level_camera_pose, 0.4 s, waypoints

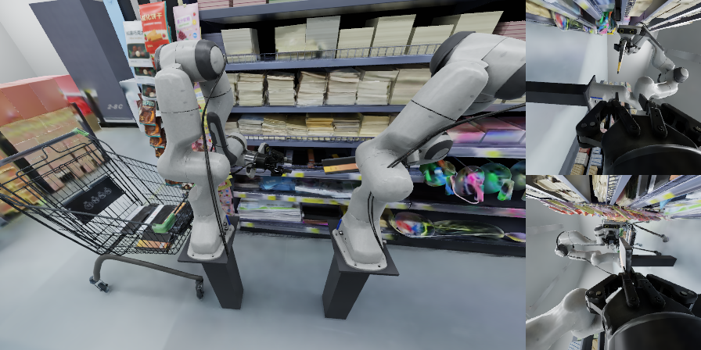R 427 498 740, -99 11 -3, 11 99 3, 10. L 99 493 739, 92 2 -38, 2 -100 -1, 50. Camera 689, -3 58 81, 100 6 0
R607624435401511497511599503010 L525623435592502462502400499050

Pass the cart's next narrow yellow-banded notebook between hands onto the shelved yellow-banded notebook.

R624628444412524542521597490000 L483611444596518479517402496050
